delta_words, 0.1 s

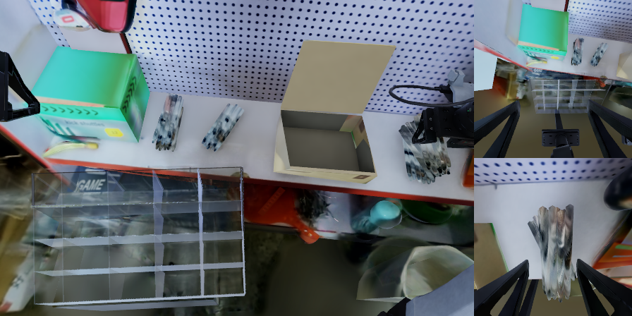R 432 466 330, 2 97 23, 99 1 -13, 72. L -287 239 210, -2 89 45, 100 -1 6, 98. Camera 550, 1 86 52, 100 -2 0

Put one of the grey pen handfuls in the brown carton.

R right 4 down 10 away 5 tipaway 1 tipright 1 close 1 L right 0
